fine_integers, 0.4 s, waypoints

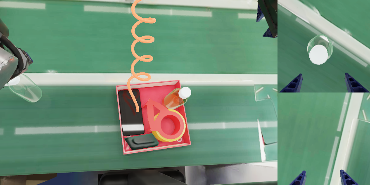R 464 -257 275, 10 -36 -93, -97 -26 0, 46. L 323 419 256, 23 16 -96, 57 -82 0, 59. Camera 146 200 833, 22 -15 -96, -4 -99 14
46429,-25700,27513,22816,-17525,4430,4609,32322,41949,25637,-28893,-9031,-4062,5912

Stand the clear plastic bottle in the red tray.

46446,-25713,27544,22816,-17525,4430,4634,33328,43766,19912,-28894,-9061,-4026,5963
